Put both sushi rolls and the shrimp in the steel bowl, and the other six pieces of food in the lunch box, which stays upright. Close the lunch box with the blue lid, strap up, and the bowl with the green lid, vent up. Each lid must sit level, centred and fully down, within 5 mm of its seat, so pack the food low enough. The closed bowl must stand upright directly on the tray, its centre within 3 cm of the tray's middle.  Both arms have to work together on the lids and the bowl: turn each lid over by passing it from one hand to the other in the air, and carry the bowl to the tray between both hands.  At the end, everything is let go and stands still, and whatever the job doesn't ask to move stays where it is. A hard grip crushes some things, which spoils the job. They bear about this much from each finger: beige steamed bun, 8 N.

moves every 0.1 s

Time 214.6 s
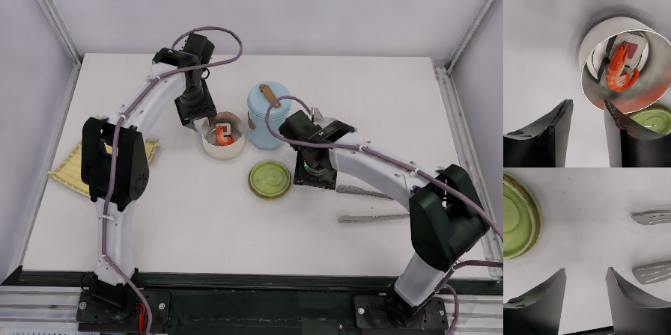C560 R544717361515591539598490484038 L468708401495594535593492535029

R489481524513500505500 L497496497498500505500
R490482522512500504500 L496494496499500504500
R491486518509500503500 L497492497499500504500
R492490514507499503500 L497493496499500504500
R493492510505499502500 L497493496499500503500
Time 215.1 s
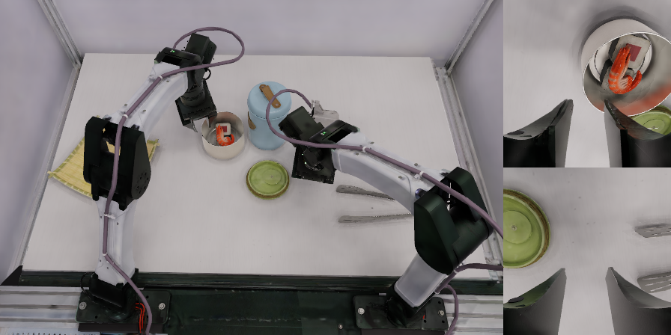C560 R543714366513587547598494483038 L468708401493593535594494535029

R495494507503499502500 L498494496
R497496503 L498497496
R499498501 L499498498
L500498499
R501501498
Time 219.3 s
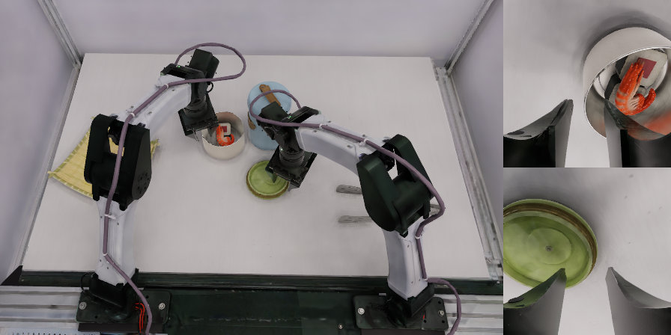C560 R527730367509598519588501453038 L467719401492593535594495535029

R504517497496502498500 L499507495
R505517497496502498500 L500504497
R505517496496502498500
R504515497497502498500
R503509497498502499500
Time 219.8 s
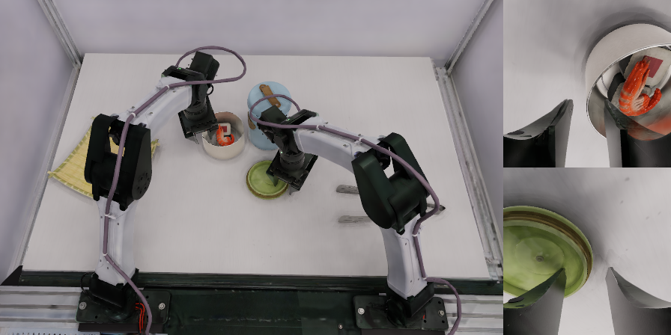C560 R528734366511598516588498452038 L467720400491594534594496534029

R501503500
hold
hold
hold
hold
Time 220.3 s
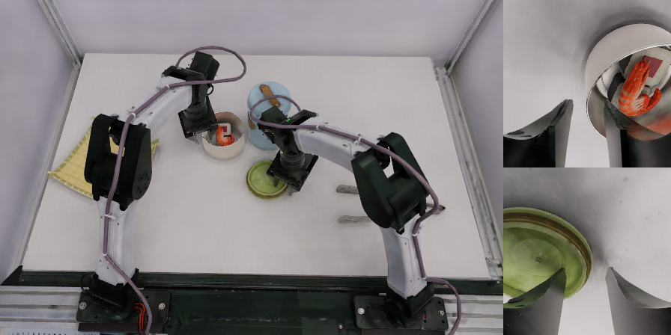C560 R528734366511598516587498452038 L467720400491594534594496534029

R500500501500500500462 L500501500500500500471
R500500501500500500462 L500501500500500500471
R502500499500500499476 L500500500500500500482
R503500498
R502501498
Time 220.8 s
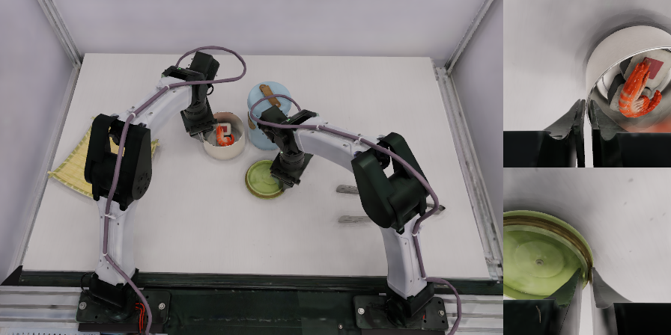C560 R528734366510598517587499451005 L467720400491594534594496535004

R502501498
R502500498
R502500498
R502500498
R502500498
R502500498
R502500498
R502500498
R502500499
R502500500
R502500500
R502497499 L499500498
R502494499 L497500495
R502484497 L494501489
R502473495 L490501482
R501461492501499503497 L487501476
R495449495504498509497 L483501471497500501497
R488445500508496518497 L482501470496500502497
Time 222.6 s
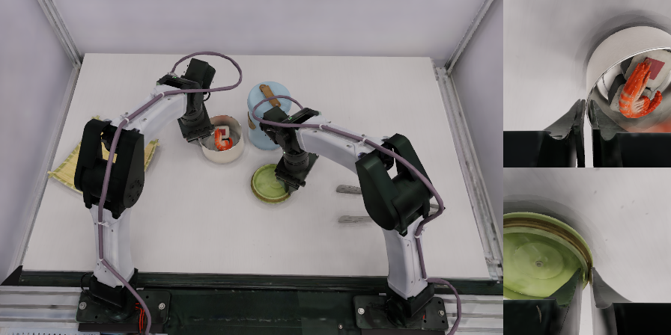C560 R531729363514598513587494451005 L466720396493592538594494534004

R484446503510494525497 L483501471496501502497
R481455502510492530497 L486501476496501502497
R479463505510491533497 L487501480496501502497
R476465509511490535497 L489501485496501502497
R472462511513489537497 L490501487496501502497
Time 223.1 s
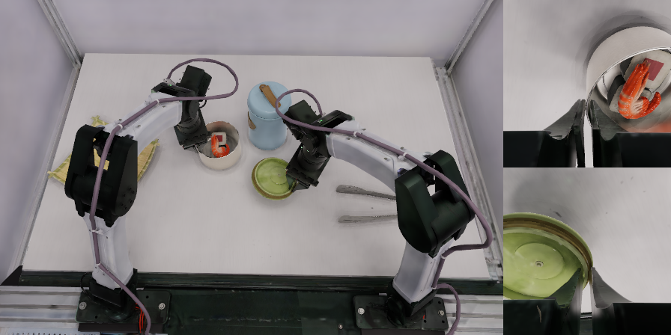C560 R532722360491598519587517454005 L464720391493592538594493534003

R469458513515489538497 L490501487496501502521
R468455513516488539497 L490501487496501502521
R468452514517488539497 L490501489496501502519
R469451514518487539497 L494493498
R470449513518487539497 L498486505
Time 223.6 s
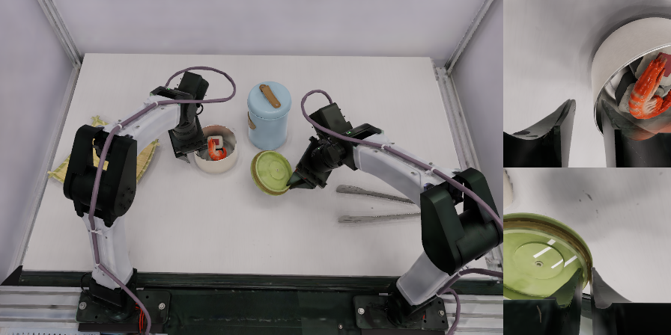C560 R529719360461588525579547460005 L461723387491595531594498534024

R470447512519486540497 L501483506503500500500
R471445511520486540497 L503473507504500499500
R472442510521486540497 L504463509505500498500
R473440509521486540497 L507452509506501495500
R474437509522486540497 L510445507506502491500
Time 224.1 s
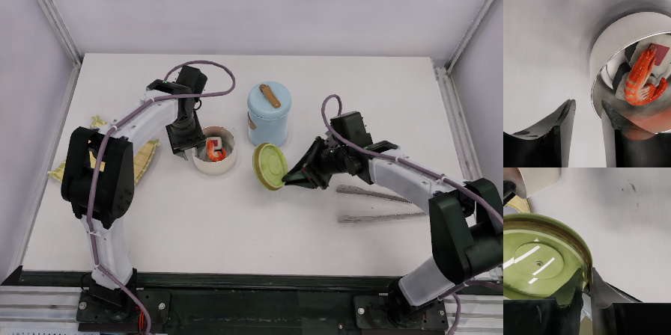C560 R524716361433569529561573469005 L461716386492595530594498534024

R475435508522486540497 L515447502506504485506
R477434506522486540497 L519451497505505480506
R479432504523485540497 L523457493504507476507
R482433502523485540497 L526460492504508473500
R485437500522485537497 L529462491503509471505
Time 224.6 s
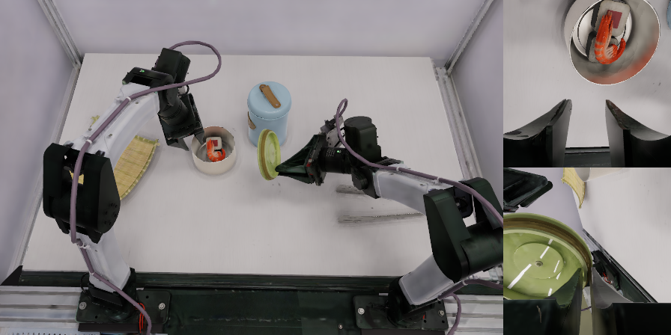C560 R517707364413537533532593480005 L465701383514593534593475529032

R487442498521485534497 L530465489503509470500
R490446496521486528497 L531467488503510470505
R493448494521487524497 L531467488503510470500
R497455492519489517497 L533463491505510469500
R499461491517490512497 L533461493506510468500
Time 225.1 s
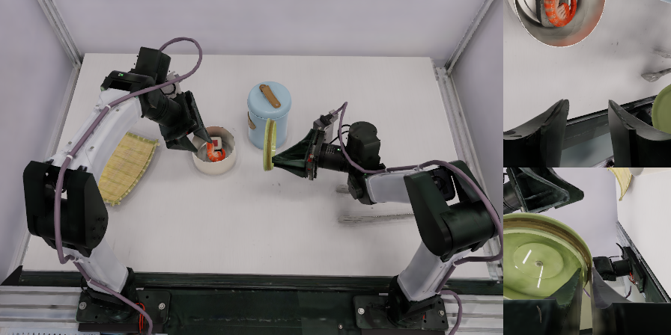C560 R513701366406514531510599488005 L471693377542586530584451524037

R500468491515491509497 L533459493506510467500
R500474491513492507497 L532458493506510467500
R500477492512492505497 L532457493506510467500
R500480492511493504497 L532456492506510466500
R500482493510493504497 L531455491506510466500
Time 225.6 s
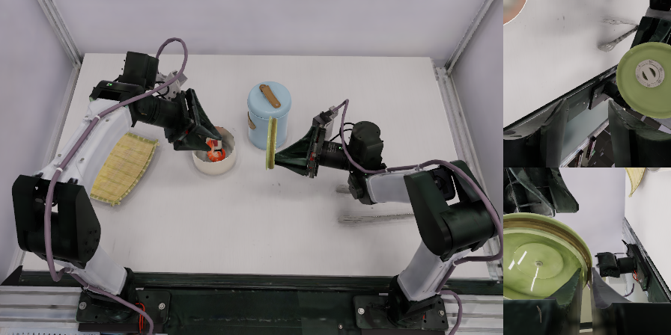C560 R513696365404507528506600493005 L480683371572564525563424515037

R499484495509495503497 L530454491506510466500
R499486497508496503497 L529452491506510466500
R499490500506498502497 L528450490506510466500
R499492502504500501497 L528451490506510467500
R499495503 L526453490506510470500
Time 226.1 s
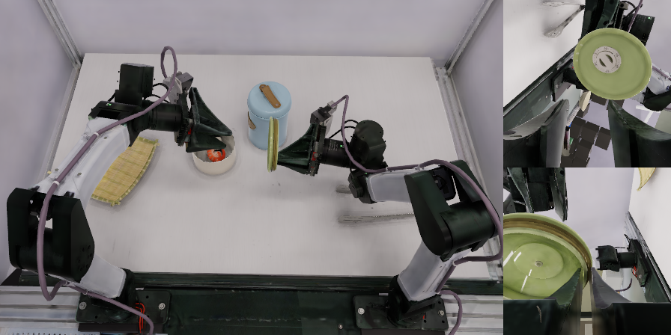C560 R512693364403503523503600501005 L487674368590537522535407512037

R500499503 L523457492506509475500
R500500502 L522462493507509480500
L520467493507508484500
L518472494507507487500
L516476493506506489500
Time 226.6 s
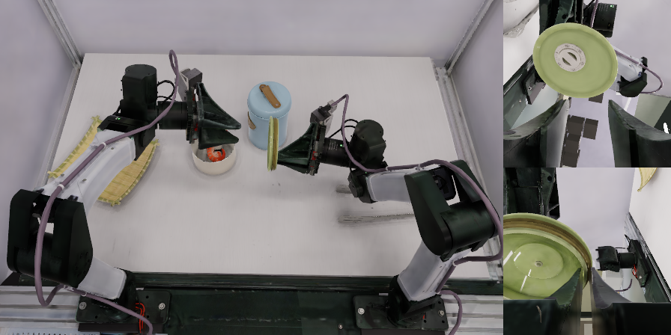C560 R512692364403502523503600501005 L493667367596520518519402509037

L514479494505505490500
L514482494505505492500
L514484495505504494500
L514486495505504495500
L511488496505503496500
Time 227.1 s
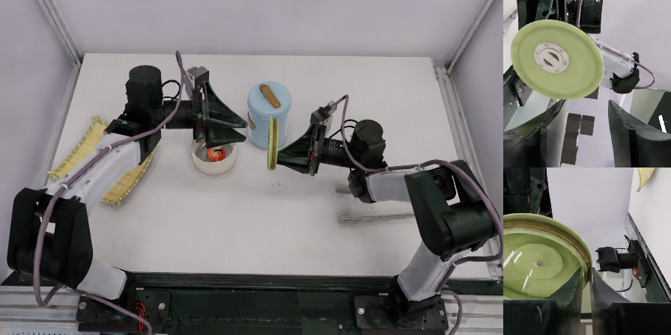C560 R512693364403503524503600500004 L496664365598514516513401507037

L508490498504503496500
L506492500504502497500
L506493500504502497500
L505494499503502497500
L505494499503502497500
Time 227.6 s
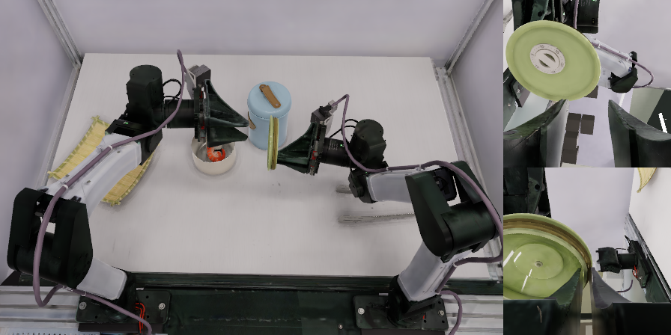C560 R512693364403503524503600500004 L497663365598513516512401506037

L505495499503502498500
L504497500503501499500
L502499501
hold
L500501502
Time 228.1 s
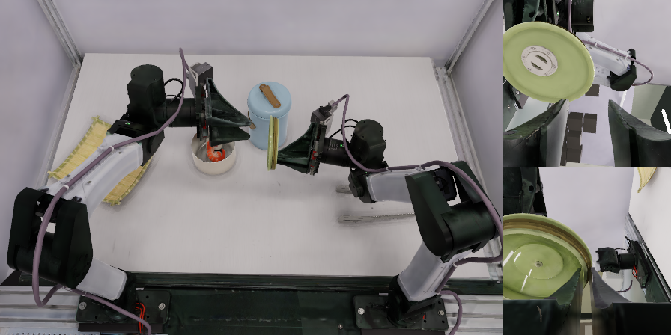C560 R512693365403503524503600501004 L498662365598510515510401503037

L500502502
L500502501
hold
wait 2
L505499500499501500500
L509499499499502501500
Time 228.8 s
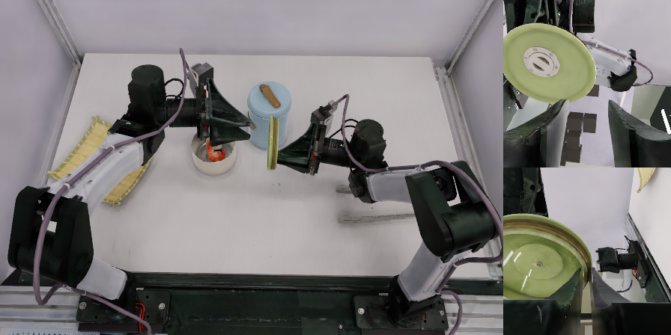C560 R512693365403503524503600501004 L499662365598511514510401504037

L516499499
L520497500500502501500
L520494501
L515493503
L512493504
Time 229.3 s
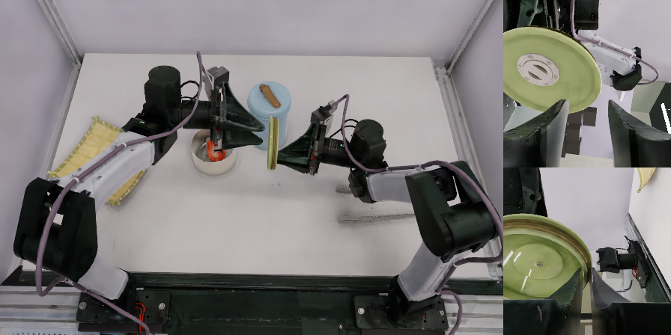C560 R512693365403503524503600501004 L505664363599512510512401504037

L510493505
L511493505
L511492505
L509491505
L508490506
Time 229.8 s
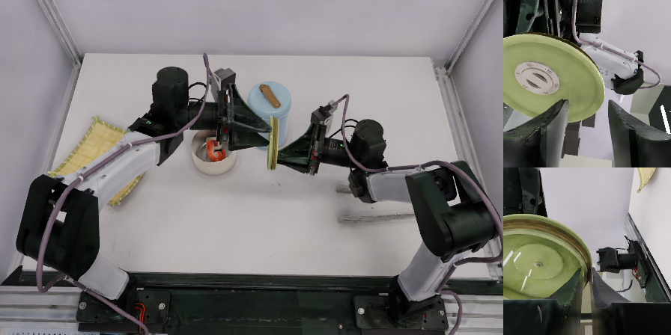C560 R512693365403503524503600501004 L508665363599513510513401506037

L507490506502498499500
L506490505503499499500
L505490505503499499500
L503490504503499499500
L502490504502498499500
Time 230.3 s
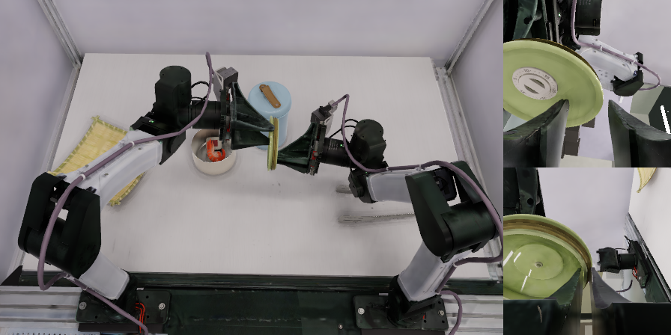C560 R512693365403503524503600501004 L509664363599513510513401506037

L502491504502498499494
L502491504502498499494
L502491503502499499489
L501493502502499499489
L501497501501500499489
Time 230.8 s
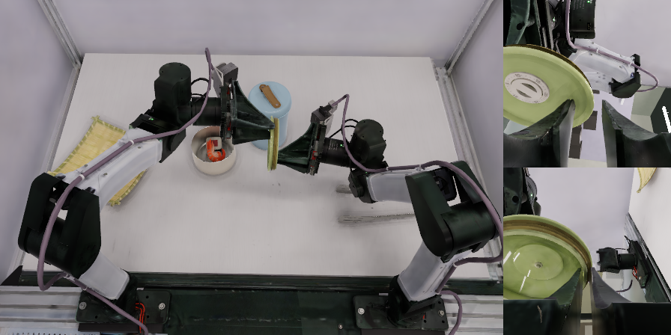C560 R512693365403503524503600501004 L510662364599512512512401504023

L500500500500500500489
L500500500500500500489
L500500500500500500490
L500500499500500500493
L500500499500500500495
